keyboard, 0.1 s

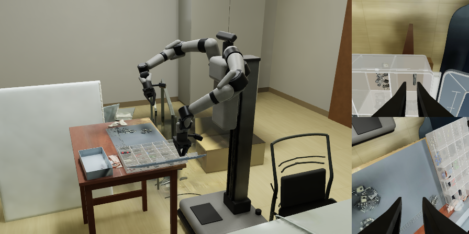R -140 623 1947, 28 82 -49, -7 -49 -87, 24. L 30 784 1571, -1 100 2, 36 2 -93, 13. Camera 823, 0 34 94, 100 0 0

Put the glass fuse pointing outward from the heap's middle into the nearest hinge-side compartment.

L> a5 r17 w4 i1 q1 x1
